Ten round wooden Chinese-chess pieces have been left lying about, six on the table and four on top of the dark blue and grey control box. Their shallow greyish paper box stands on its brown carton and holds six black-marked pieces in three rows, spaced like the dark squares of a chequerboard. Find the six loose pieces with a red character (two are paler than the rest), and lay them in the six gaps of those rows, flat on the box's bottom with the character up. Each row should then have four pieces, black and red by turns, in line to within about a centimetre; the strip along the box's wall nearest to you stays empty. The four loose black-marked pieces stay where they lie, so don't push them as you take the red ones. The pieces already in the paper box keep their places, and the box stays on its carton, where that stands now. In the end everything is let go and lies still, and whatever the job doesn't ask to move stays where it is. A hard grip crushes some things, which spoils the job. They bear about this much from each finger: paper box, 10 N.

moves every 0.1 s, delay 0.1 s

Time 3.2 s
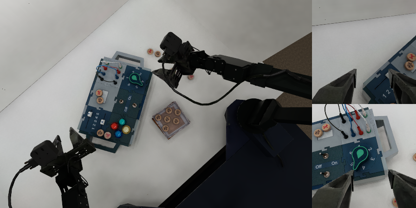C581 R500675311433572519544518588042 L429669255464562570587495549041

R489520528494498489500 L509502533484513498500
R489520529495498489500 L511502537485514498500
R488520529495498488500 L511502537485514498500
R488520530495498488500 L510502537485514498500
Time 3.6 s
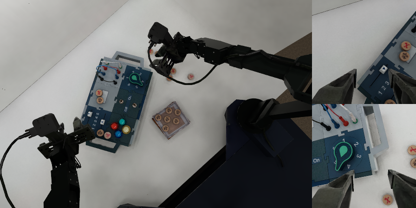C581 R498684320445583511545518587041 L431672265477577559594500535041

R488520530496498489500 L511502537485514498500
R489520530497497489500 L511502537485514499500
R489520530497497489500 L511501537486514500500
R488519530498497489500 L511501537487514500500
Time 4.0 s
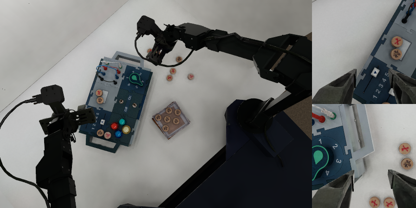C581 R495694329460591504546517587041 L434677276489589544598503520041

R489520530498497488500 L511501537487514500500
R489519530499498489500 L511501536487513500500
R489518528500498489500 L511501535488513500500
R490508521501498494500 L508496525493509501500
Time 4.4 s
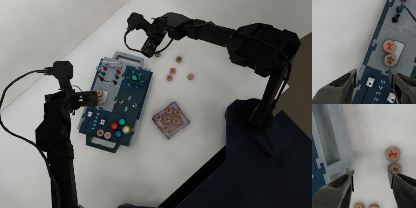C581 R493705339475597499546513588041 L436681287496596528600503504041

R491506517502498493500 L509496523493508501500
R492505516502498492500 L508496524493508501500
R492503512502498494500 L508495521495508500500
R493501509502497494500 L508495517494508500500
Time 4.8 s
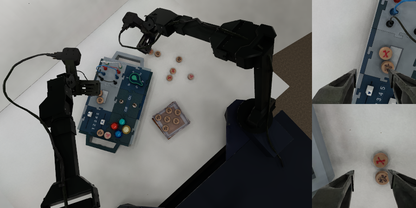C581 R492711344486599498546508588041 L438685293499599516600502495041

R492500507503497494500 L506495515493507501500
R492499505503497494500 L506495513494507501500
R492497502502497496500 L506493509496505500500
R493495501502497497500 L507492506497504500500
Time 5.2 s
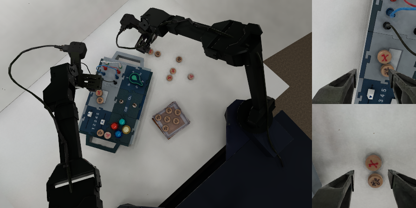C581 R493715345496600498545503589041 L439688295501600505599500488041

R494494501502498498500 L505492504497504500500
R493493500502498498500 L506493503497504500500
R493492500502498498500 L507493503498504500500
R492491500502498500500 L506491504500503501500
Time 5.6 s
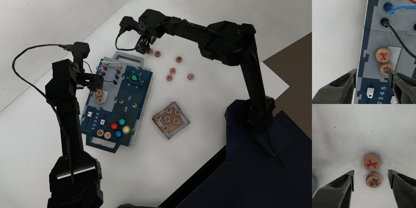C581 R494717345502600498544501590041 L439691294502600497599498486041

R491489500502498501500 L505488506
R491488501503499502500 L505486507503502501500
R490488501503499502500 L504485506503501501500
R490488501502499503500 L504485506503501501500
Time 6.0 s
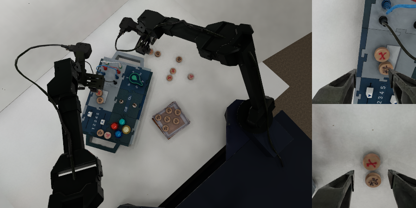C581 R494717345504600498543500590041 L439692294502600496599497485041

R490488500502499503500 L504486506503501501500
R492489501502499503500 L504487505503501501500
R494490501502499502500 L503489504
R496490502 L500490503
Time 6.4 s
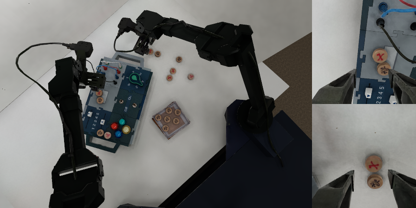C581 R493716345502600499543500590041 L441690295501600497599498483041

R497492502 L499492502
R499495502 L499494501
R499497501 L500497501
hold
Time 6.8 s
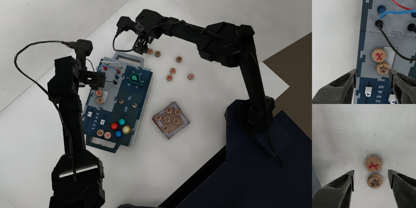C581 R492714345501600500542500591041 L441688295501600499599499483041

hold
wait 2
R503508500
R506515500
R508520500
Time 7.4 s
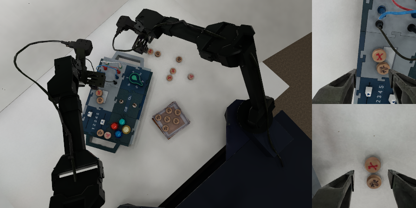C581 R491715346500600501542499591041 L441688296501600499599499483041

R511522500
R512520500
R511521498498500497500
R512523498497501497500
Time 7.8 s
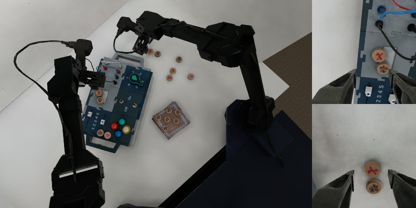C581 R491717346498600503542498591041 L441688296501600499599499483041

R511524497497500497500
R511524498497501497500
R511523498497501497500
R510522497497501497500
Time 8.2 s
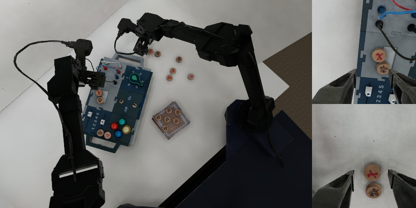C581 R491720346499600502542499591041 L441688296501600499599499483041

R510519498498501497500
R510517498498501497500
R510515498498501498500
R511515497497501497500
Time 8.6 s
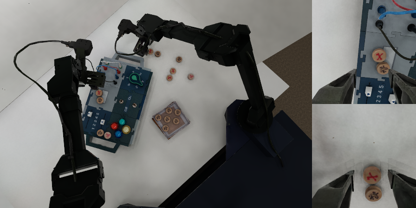C581 R491721346498600503542498591041 L441688296501600499599499483041

R510515497497501497500
R508512498498501498500
R506507498
R502503500
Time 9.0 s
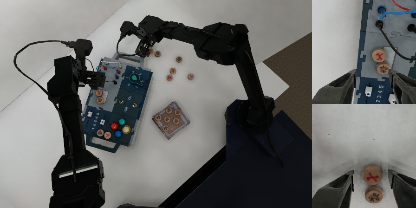C581 R494724346501600501543499590041 L441688296501600499599499483041

hold
hold
hold
hold
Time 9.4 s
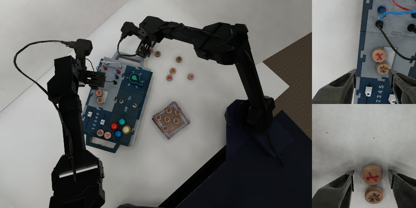C581 R494725346501600500543500590041 L441688296501600499599499483041

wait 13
R500500500500500500477
R500499500500500500477
R499499500500500500487
R500500500500500500495
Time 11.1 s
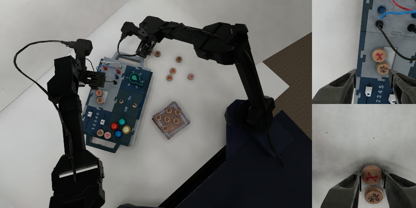C581 R494725346501600500543500590024 L441688296501600499599499483041

R499499500500500500495
R500500500500500500495
R500486500500500500505
R499473500
R500458497
R499446495
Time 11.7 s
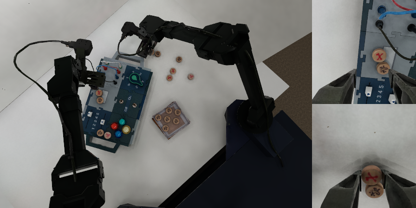C581 R495720345503600499543500590024 L441688296501600499599499483041

R503446479
R508451462
R509465453
R509476453
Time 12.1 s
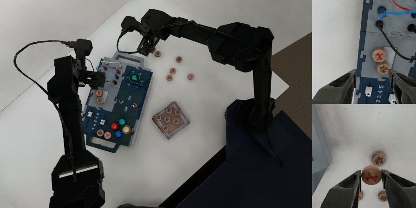C581 R498704336501600500543499590024 L441688296501600499599499483041

R510484456
R511488457
R511492456
R512494456
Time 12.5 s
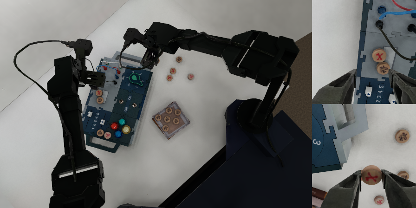C581 R502700322501600500543499590024 L441688296501600499599499483041

R511497456
R512499456
R513501456
R513502456
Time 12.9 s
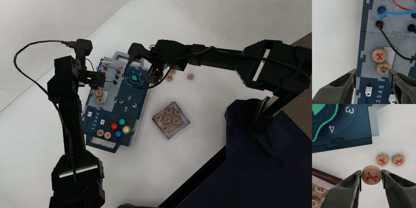C581 R506700308501600500543499590024 L441688296501600499599499483041

R513504456
R513506456
R513508456
R514509457
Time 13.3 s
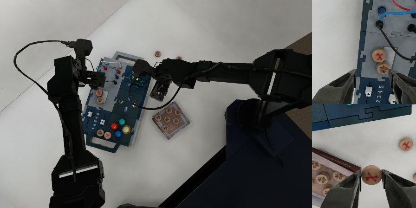C581 R509701294500600501543499590024 L441688296501600499599499483041

R513510460
R510508472
R509509478500501499500
R509510480
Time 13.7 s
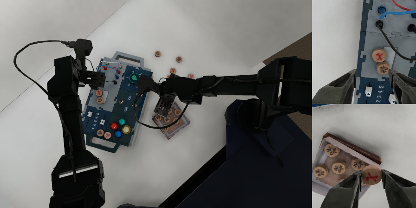C581 R512704283500600501543499590024 L441688296501600499599499483041

R509511481
R508510483
R507508486
R508509491
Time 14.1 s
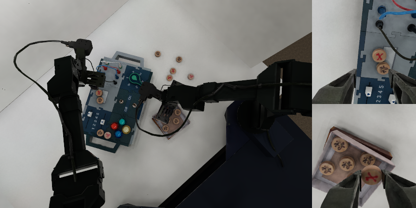C581 R513706278500600501544500590024 L441688296501600499599499483041

R508510494
R508512495
R508513495
R509514494
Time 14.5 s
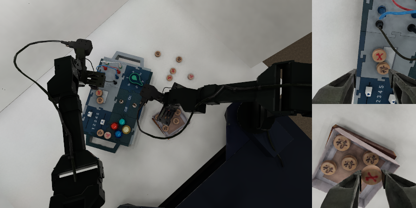C581 R514708277498600501544500590024 L441688296501600499599499483041

R509512495
R508509495
R507507496
R506506497
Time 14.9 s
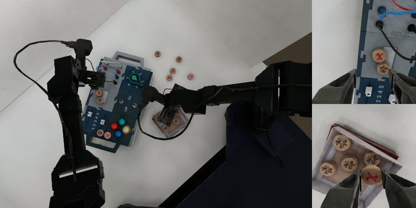C581 R514709277498600501544500590024 L441688296501600499599499483041

R507507497
R507506497
R505505497
R503503498
R501502500
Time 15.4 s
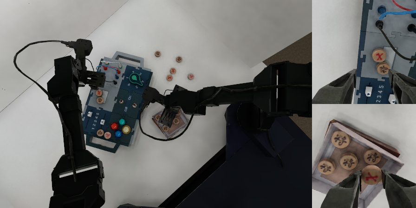C581 R516710276500600500544499590024 L441688296501600499599499483041

hold
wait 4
R503502493 L504513497
R504505488 L507524495
R503504487 L507523496
